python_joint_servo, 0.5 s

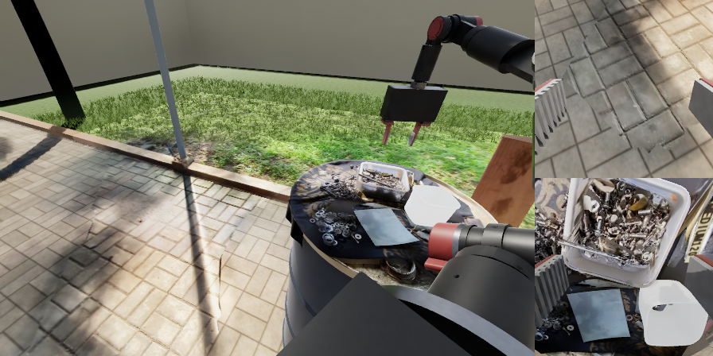R joints 58 40 -78 -35 131 102 10, 344 -767 183, 1 0 -100, -70 -72 -1, 70. L joints -89 -97 87 -56 36 7 -27, 547 406 -423, 74 3 -67, 1 -100 -3, 70. Torso joints 506. Base. Head -40 33. Camera 91 -31 483, 64 -53 -56, -63 -77 1
right.servo_j([1.007, 0.698, -1.368, -0.619, 2.288, 1.781, 0.176])
right.gripper.move(0.070)
left.servo_j([-1.545, -1.697, 1.524, -0.972, 0.626, 0.124, -0.475])
left.gripper.move(0.070)
torso.move(0.506)
base.move(0.000, 0.000, 0.000)
head.move(-0.699, 0.577)

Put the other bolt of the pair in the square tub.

finish()
